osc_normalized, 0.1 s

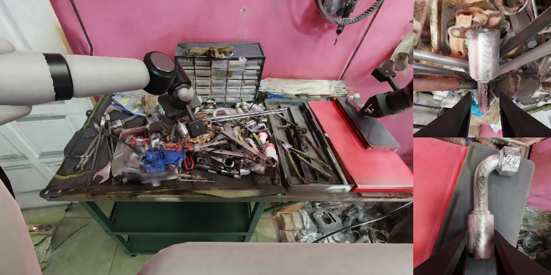R 604 -467 88, 56 13 -82, 27 -96 3, 26. L 548 156 105, 35 27 -90, -56 82 3, 28. Base. Camera 65 61 505, 70 0 -71, 1 -100 0

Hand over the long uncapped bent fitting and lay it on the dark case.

[0.000, 0.000, -0.005, 0.000, 0.000, 0.000, 1.00, 0.008, 0.006, -0.012, 0.000, 0.000, 0.000, 0.38, 0.000, 0.000, 0.000]
